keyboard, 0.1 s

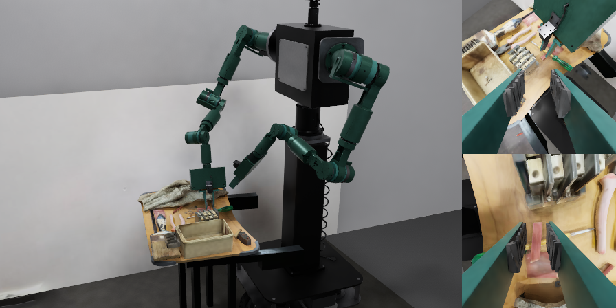R -92 906 1834, 7 95 -29, -98 0 -22, 24. L 16 764 1752, -51 82 24, 42 -1 91, 32. Camera 966, 0 34 94, 100 0 0

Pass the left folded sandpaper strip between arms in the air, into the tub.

R> d1 f8 s4 x1
